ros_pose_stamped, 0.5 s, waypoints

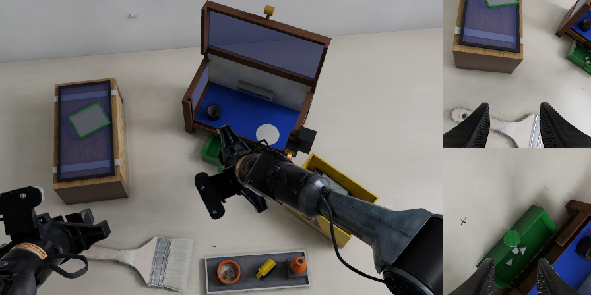R 386 -35 90, 47 17 -86, 80 32 50, 35. L 271 227 218, 64 -21 -74, 0 -96 27, 42. Camera 4 33 950, 44 -6 -89, -13 -99 0
right_pose: {position: {x: 0.3862, y: -0.0354, z: 0.0902}, orientation: {x: 0.543, y: 0.798, z: 0.210, w: 0.154}}
right_gripper: {position: 0.0348}
left_pose: {position: {x: 0.2710, y: 0.2269, z: 0.2182}, orientation: {x: 0.932, y: 0.049, z: 0.337, w: 0.128}}
left_gripper: {position: 0.0420}

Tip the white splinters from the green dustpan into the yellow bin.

right_pose: {position: {x: 0.3860, y: -0.0303, z: 0.0771}, orientation: {x: 0.522, y: 0.816, z: 0.193, w: 0.157}}
right_gripper: {position: 0.0355}
left_pose: {position: {x: 0.2636, y: 0.2266, z: 0.2624}, orientation: {x: 0.883, y: -0.065, z: 0.457, w: 0.091}}
left_gripper: {position: 0.0423}
